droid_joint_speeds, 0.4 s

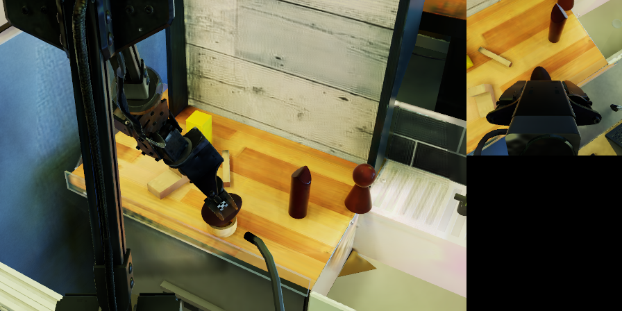R joints 31 13 45 -56 31 111, 264 80 70, 40 -26 -88, -51 -86 3, 50. Camera -192 -222 604, 65 39 -65, 52 -86 0

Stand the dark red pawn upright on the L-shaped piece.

[-0.52, -0.12, -0.14, 0.57, -0.21, -1.40, 0.00]
